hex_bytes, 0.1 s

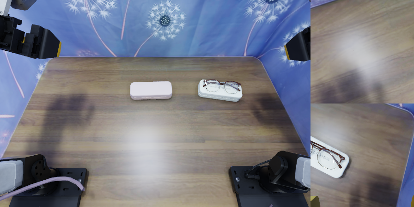R 356 242 292, -6 85 52, 94 -12 31, 68. L -278 247 296, 23 84 48, 94 -6 -34, 94. Camera 498, 0 87 48, 100 0 0

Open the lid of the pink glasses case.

7DF7D782B8248167915A87E383F85A7AC7FF843000
